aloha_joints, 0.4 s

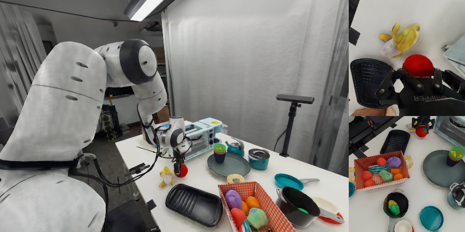R joints 32 30 -2 -125 2 157 83, 477 275 39, 0 1 -100, 81 59 0, 74. Camera 110 -280 590, 52 80 -29, 82 -56 -9
[0.550, 0.529, -0.030, -2.190, 0.027, 2.733, 1.443, 0.83]

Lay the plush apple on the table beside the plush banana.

[0.544, 0.558, -0.024, -2.165, 0.006, 2.735, 1.466, 1.00]
